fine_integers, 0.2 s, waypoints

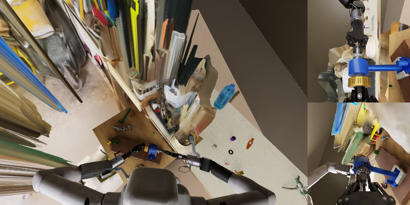R 290 -48 99, 22 98 1, 27 -5 -96, 16. L 318 85 98, 59 -81 -1, -1 0 -100, 24. Camera 37 12 1202, 47 2 -88, 5 -100 1
28983,-4837,9879,-15780,-441,-3915,1596,31795,8462,9841,-6153,18712,-18616,2398

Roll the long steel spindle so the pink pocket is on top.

28963,-4964,9701,-15799,-378,-3909,1288,31783,8452,9840,-6147,18710,-18612,0
